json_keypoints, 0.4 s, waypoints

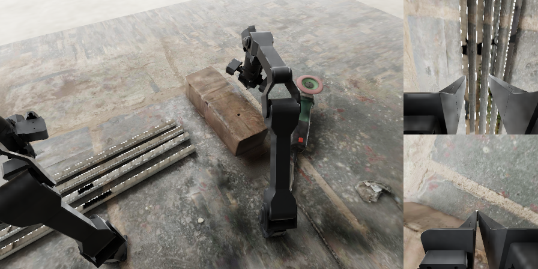R 508 -280 94, 23 -13 -97, -71 -70 -7, 1. L 229 416 176, 0 0 -100, -91 -41 0, 34. Camera -118 3 709, 56 -9 -82, -14 -99 1
{"right": {"points": [480.7, -264.2, 209.9, 515.7, -272.2, 94.8, 500.4, -287.2, 93.2]}, "left": {"points": [228.7, 416.0, 296.4, 204.0, 404.7, 176.4, 253.3, 426.9, 176.3]}}

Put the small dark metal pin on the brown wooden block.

{"right": {"points": [398.3, -207.9, 252.8, 432.0, -210.9, 137.2, 420.4, -227.2, 136.0]}, "left": {"points": [228.9, 416.6, 296.1, 203.6, 404.4, 176.3, 253.1, 427.2, 175.9]}}
